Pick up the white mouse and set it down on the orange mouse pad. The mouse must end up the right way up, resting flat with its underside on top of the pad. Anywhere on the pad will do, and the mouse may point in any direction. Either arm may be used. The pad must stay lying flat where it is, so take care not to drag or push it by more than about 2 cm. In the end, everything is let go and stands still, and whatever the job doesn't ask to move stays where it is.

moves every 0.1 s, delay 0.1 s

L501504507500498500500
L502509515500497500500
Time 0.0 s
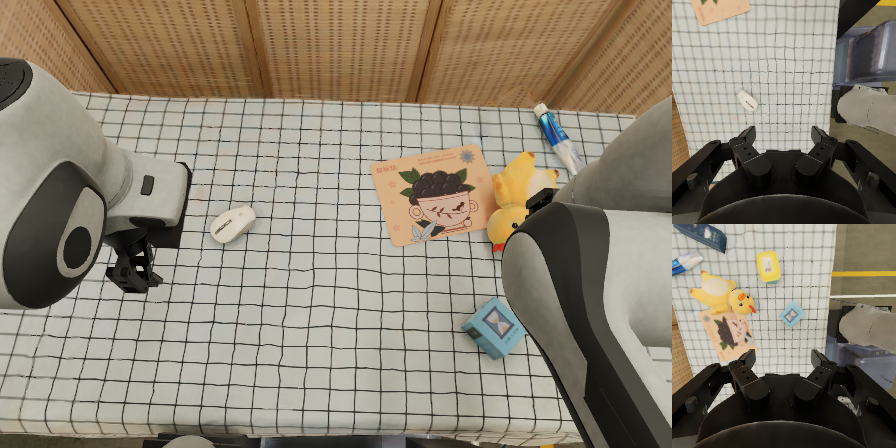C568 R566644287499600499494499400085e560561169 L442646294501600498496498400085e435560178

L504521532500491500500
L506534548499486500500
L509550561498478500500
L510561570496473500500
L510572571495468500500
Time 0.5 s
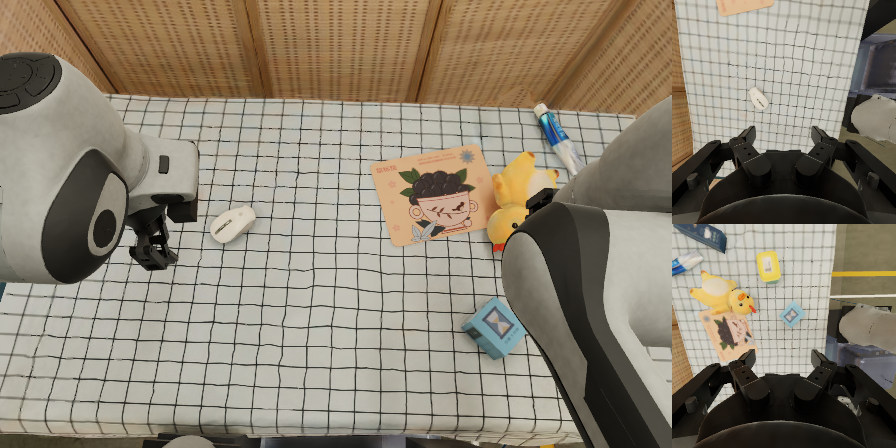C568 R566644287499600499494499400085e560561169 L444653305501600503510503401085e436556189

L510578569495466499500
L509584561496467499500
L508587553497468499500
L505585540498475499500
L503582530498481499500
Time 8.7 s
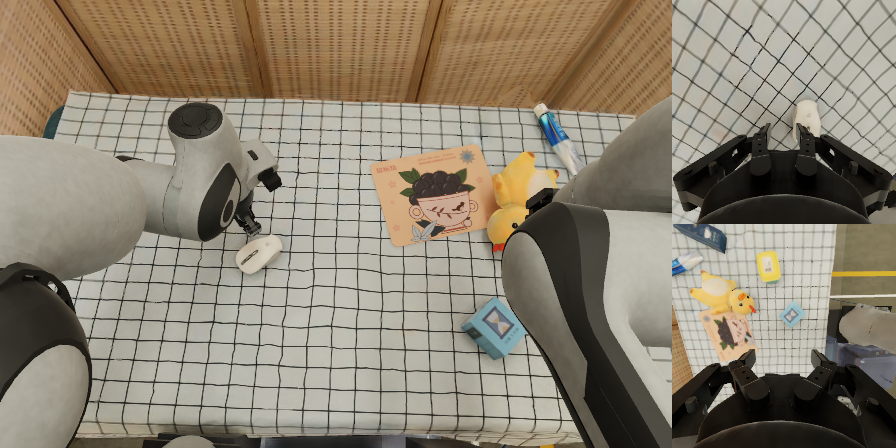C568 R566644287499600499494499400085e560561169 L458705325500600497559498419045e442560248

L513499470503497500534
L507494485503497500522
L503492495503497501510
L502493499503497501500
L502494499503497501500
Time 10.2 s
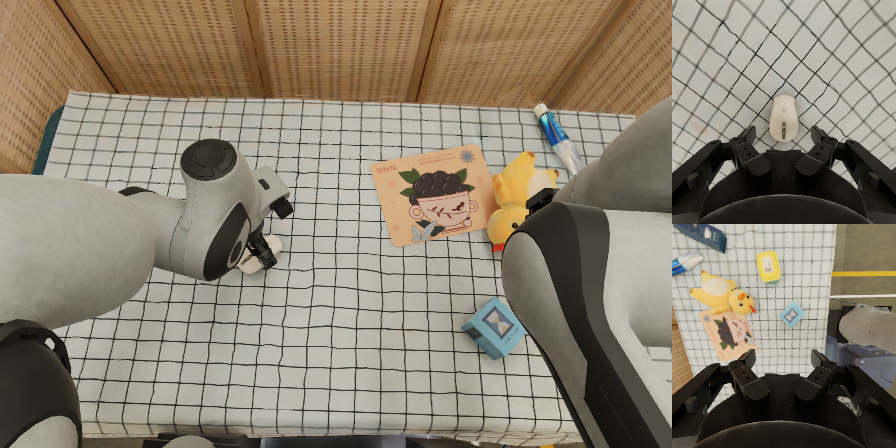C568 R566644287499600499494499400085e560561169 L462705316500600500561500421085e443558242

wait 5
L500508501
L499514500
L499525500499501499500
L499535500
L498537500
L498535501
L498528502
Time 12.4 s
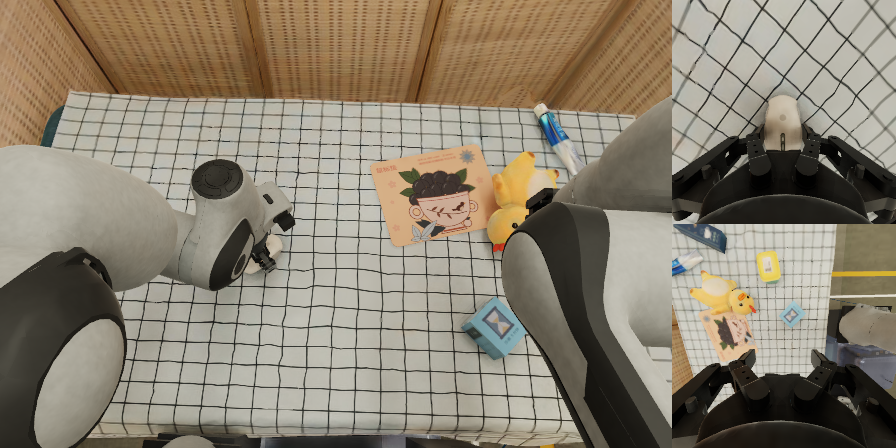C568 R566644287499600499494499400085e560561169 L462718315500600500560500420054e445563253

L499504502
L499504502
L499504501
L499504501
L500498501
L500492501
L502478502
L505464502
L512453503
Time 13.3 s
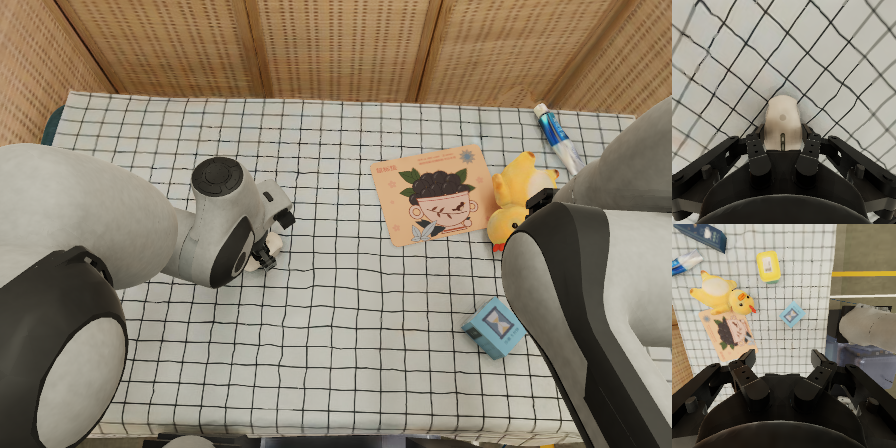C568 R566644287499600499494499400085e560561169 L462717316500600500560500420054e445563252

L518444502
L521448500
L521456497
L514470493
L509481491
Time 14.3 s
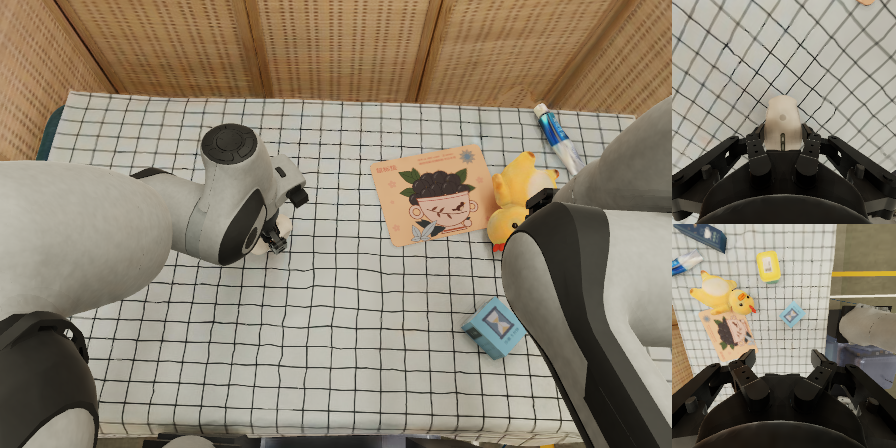C568 R566644287499600499494499400085e560561169 L469703320500600500560500420054e445558243

L500490493
L498493494
L497497495
L497500497
L498502499
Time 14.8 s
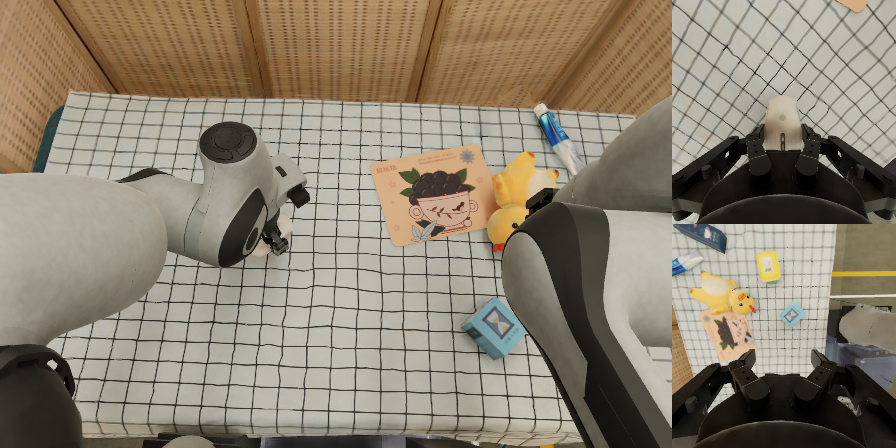C568 R566644287499600499494499400085e560561169 L470700318500600500561500421054e445557239

L499503501
L499503503
L500502503
L500502503
L501502503
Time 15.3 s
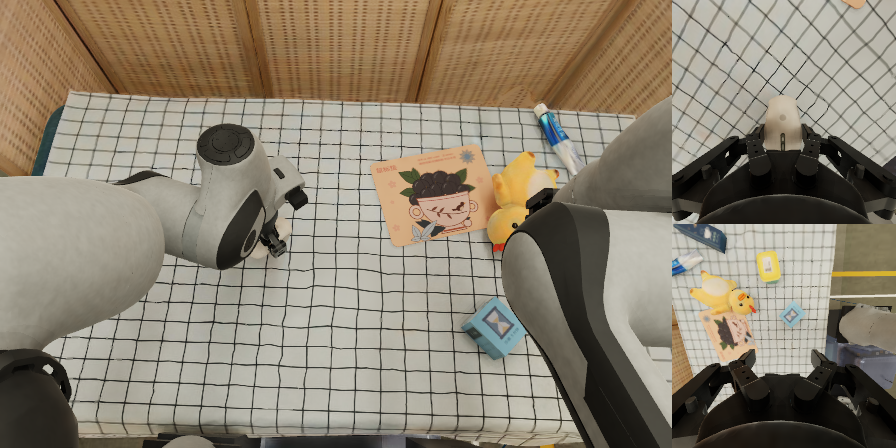C568 R566644287499600499494499400085e560561169 L469700317500600500561500420054e444557239

L501502503
L502502503
L502502503
L509502506
L517502509
L536502516
L553503523
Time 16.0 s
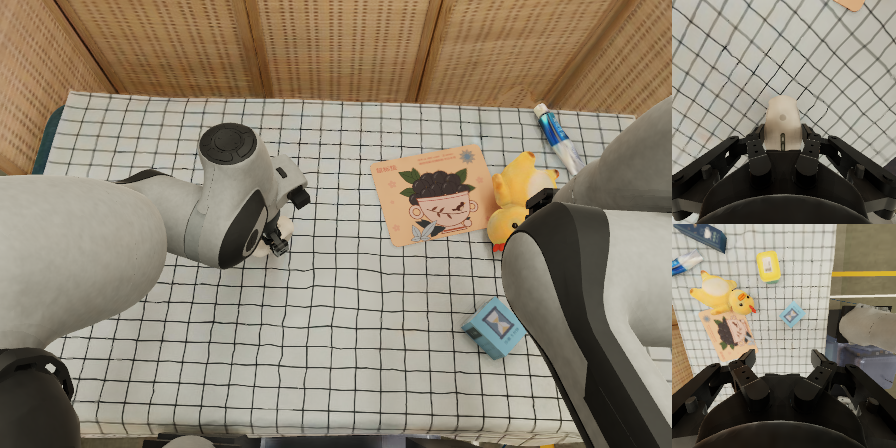C568 R566644287499600499494499400085e560561169 L471700319501600500559500420054e445557240

L571504529
L582505533
L586506536498499502490
L585507538498499503490
L583508540498499504490
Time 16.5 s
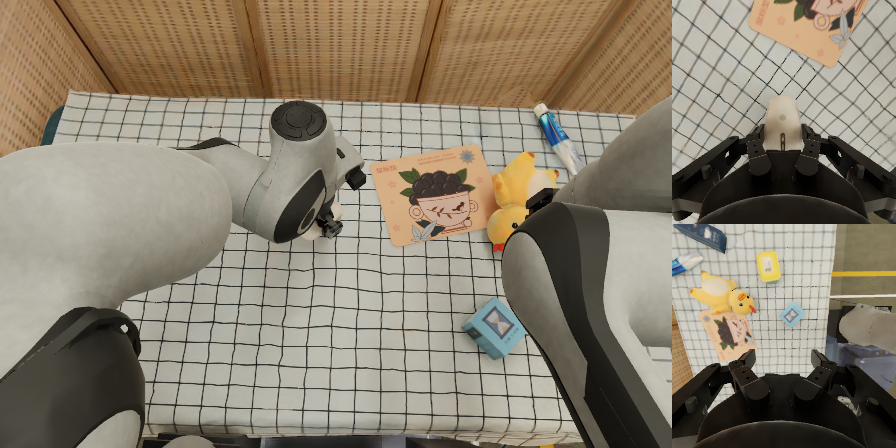C568 R566644287499600499494499400085e560561169 L497699327504600501559498420054e452562249

L581509541499499504490
L581511542500499504490
L581512542500499504490
L579518542500498505490
L578523542501498505490
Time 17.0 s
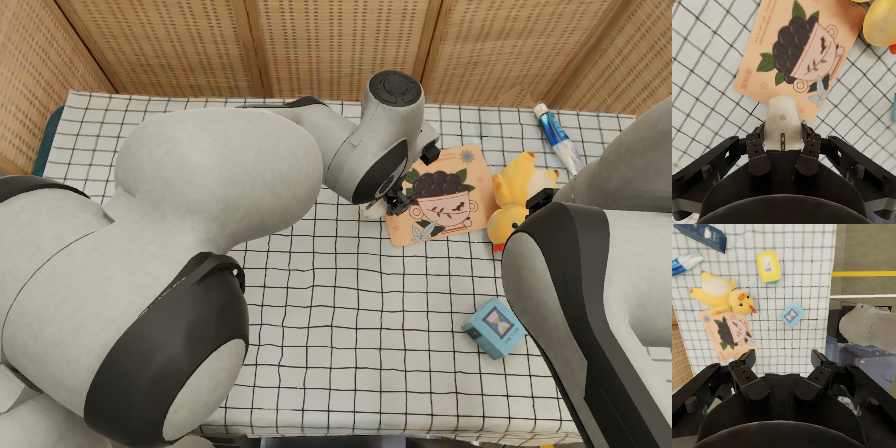C568 R566644287499600499494499400085e560561169 L529701339505600499559496419054e464574262

L561531536501498506490
L546538531502499506490
L525537523502499506490
L511531518503498506490
L502522513503498506490
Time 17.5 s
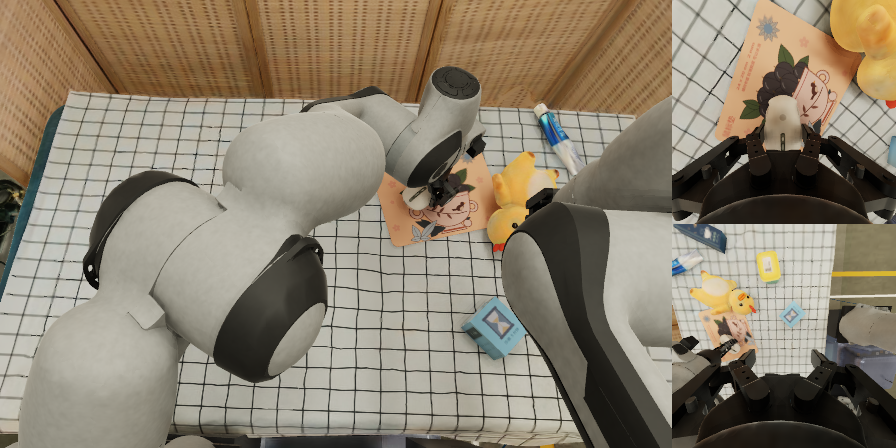C568 R566644287499600499494499400085e560561169 L549712347505600497559494419054e475592272

L498513511503498506490
L498507509504499506490
L499505507504499505490
L499505506504499505490
L499507505504499505490
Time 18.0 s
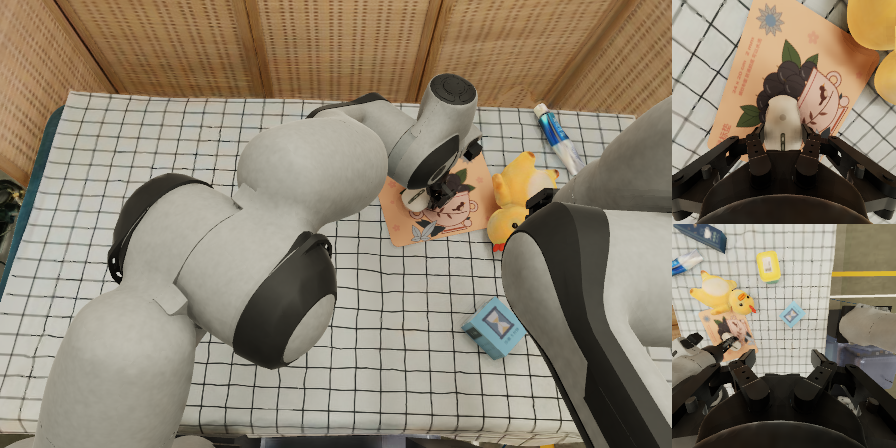C568 R566644287499600499494499400085e560561169 L550717349505600496559494420054e477597274

L499507505504499505490
L499507505504499505490
L499506505504499505531
L499505505504499505531
L499505505503499505531
L500504504502500503523
L500491504502500502511
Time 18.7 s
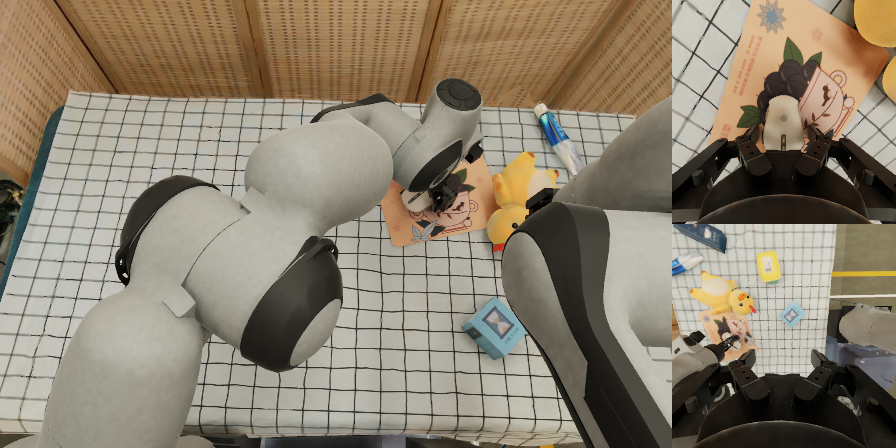C568 R566644287499600499494499400085e560561169 L550719349502600498560498420080e478598274

L499480504
L499458503
L497439501
L495435498
L494439495
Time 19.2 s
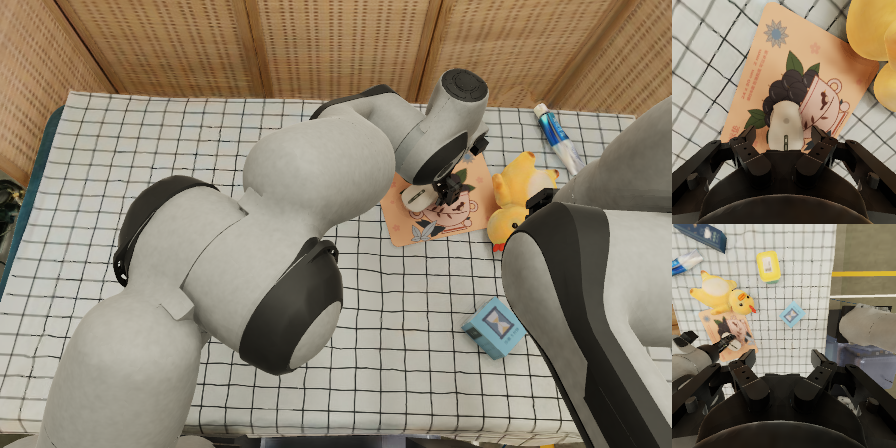C568 R566644287499600499494499400085e560561169 L551712352502600500560499420085e478596273

L495458492
L495477490
L495491489
L495497488
L495497489
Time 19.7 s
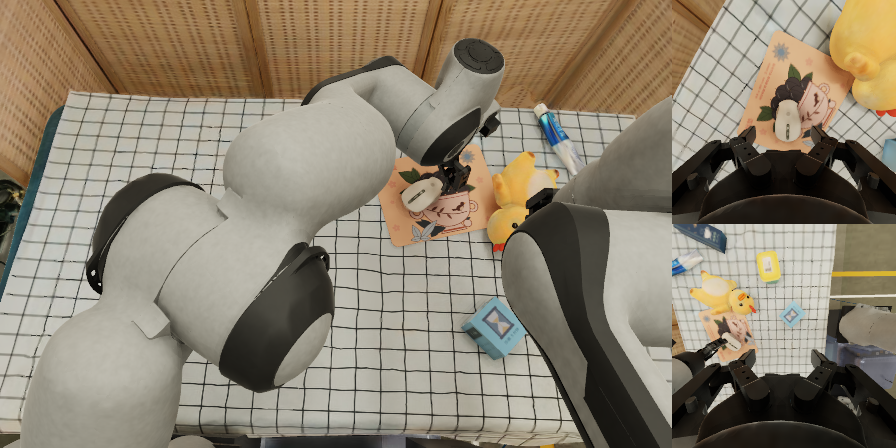C568 R566644287499600499494499400085e560561169 L551700353501600502559501420085e477590270

L496495491
L497493493
L498492495
L499494497
L500497498
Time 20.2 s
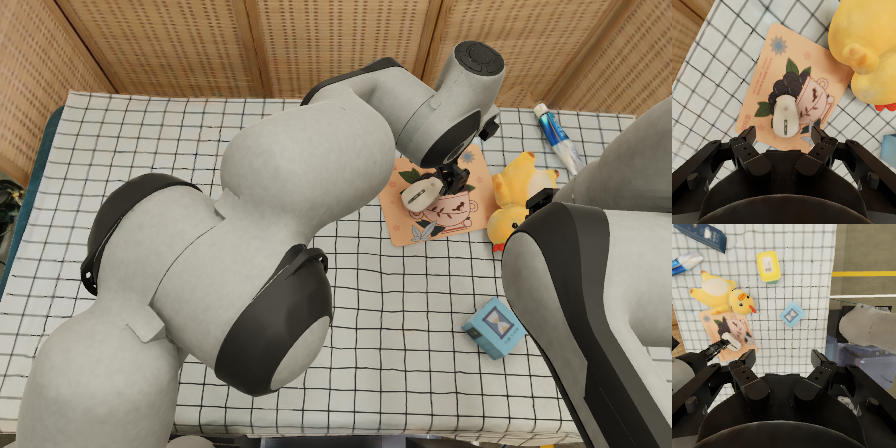C568 R566644287499600499494499400085e560561169 L550699351500600500559500420085e476589269

hold
L500502500
L501503501
L501502502
L501502502
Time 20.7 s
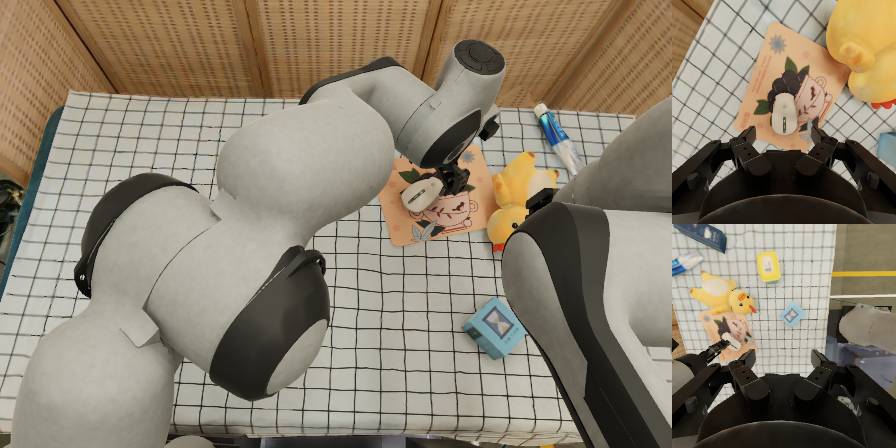C568 R566644287499600499494499400085e560561169 L549699350500600500560500420085e476588269

L501501502
L501501502
L501501502
L501501502
L501501502
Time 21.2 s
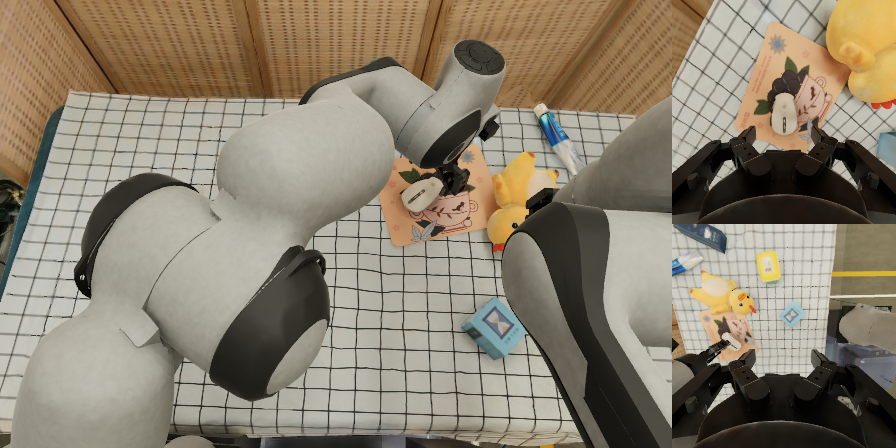C568 R566644287499600499494499400085e560561169 L549699349500600500560500420085e476588269

L501501502
L501501502
L501501502
L501501502
L501501502
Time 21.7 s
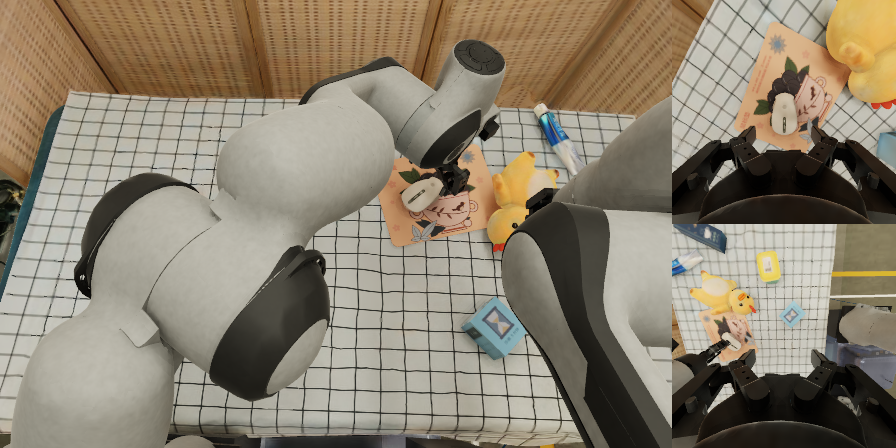C568 R566644287499600499494499400085e560561169 L549699350500600500560500420085e476588269

L501501502
L501501502
L501501502
done
